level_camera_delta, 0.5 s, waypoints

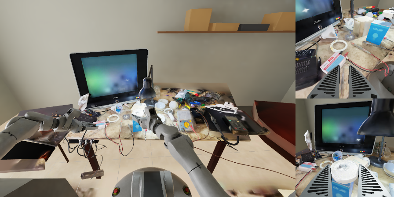R -65 488 643, -49 25 84, 86 -1 51, 82. L -368 581 618, 49 64 59, 77 0 -64, 27. Base. Camera 642, 0 50 86, 100 0 0

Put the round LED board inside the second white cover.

R606506502491505496489 L542484463491481506501 B500500500
